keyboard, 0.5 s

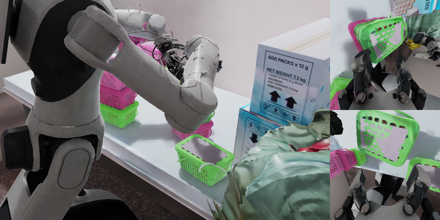R 97 577 1165, -7 85 52, 63 44 -64, 101. L 57 574 1344, 43 69 -58, 21 -70 -68, 54. Camera 833, -1 49 87, 100 1 0

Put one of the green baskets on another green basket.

R> f8 s1 L> a1 f9 x1
